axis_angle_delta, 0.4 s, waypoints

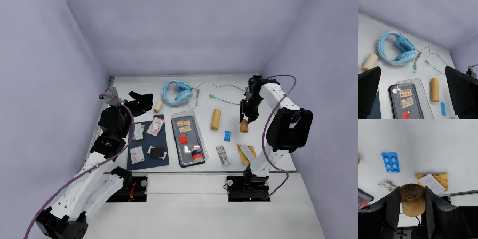R 306 -321 115, 0 0 -100, -22 -97 -1, 35. L 304 200 320, 98 -17 -1, -13 -77 62, 96. Camera -114 37 846, 51 0 -86, 0 -100 0

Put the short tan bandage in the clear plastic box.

right position: -6.4 17.1 0.8; rotation: 0.18 0.10 0.98 12.6; gripper: 2.4
left position: 0.0 0.0 0.0
